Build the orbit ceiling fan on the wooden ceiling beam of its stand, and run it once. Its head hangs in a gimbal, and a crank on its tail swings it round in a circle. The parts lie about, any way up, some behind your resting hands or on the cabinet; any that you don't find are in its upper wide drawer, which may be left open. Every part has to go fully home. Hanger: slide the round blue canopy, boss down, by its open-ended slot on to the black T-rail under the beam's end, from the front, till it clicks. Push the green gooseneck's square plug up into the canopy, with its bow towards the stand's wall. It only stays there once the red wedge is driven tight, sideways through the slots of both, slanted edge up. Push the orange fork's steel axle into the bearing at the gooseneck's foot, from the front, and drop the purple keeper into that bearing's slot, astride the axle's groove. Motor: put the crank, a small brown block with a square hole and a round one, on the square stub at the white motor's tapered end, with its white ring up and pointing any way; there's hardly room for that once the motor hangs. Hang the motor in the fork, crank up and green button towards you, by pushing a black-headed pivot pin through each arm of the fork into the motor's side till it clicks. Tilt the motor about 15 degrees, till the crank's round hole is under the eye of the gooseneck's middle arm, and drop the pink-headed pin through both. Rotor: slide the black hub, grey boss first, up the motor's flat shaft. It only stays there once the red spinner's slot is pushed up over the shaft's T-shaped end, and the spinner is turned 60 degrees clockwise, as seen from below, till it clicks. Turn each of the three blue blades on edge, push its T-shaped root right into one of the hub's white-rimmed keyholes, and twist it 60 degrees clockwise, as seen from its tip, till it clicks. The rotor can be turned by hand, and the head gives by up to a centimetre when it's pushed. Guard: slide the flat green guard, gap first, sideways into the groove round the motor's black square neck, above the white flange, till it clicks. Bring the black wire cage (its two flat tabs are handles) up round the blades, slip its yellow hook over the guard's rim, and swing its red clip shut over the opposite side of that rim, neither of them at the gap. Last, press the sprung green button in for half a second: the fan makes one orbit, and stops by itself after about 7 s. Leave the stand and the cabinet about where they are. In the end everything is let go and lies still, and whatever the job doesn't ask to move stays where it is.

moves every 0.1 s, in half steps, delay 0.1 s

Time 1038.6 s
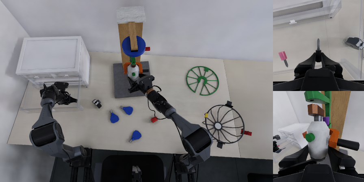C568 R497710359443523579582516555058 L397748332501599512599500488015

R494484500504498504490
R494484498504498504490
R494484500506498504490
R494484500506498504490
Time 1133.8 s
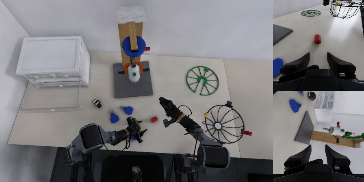C568 R536727328434521572479403509043 L515765299572557540548500412054

R507548490482504495500 L517476509503500492500
R505548490482502495500 L512482507503500492500
R505546490482502495500 L508486505502500494500
R507546490482504495500 L506488506
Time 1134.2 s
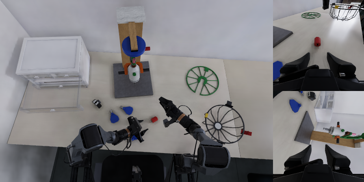C568 R536727328434521572479403509043 L517763300574554540548500413054

R507546490482504495500 L504490504
R507546490482504495500 L504492502
R507546490482504495500 L504492502
R507546490482504495500 L504492502
R505540492484502495500 L504492502
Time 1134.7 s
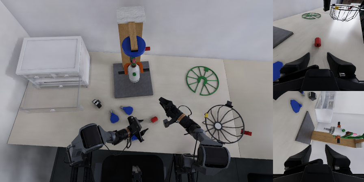C568 R536729328435523572478403512043 L517763300573554541549499413054

R504528494490502497500 L504492502
R500516496 L504492502
R498510496 L504492502
R500508498 L504492502
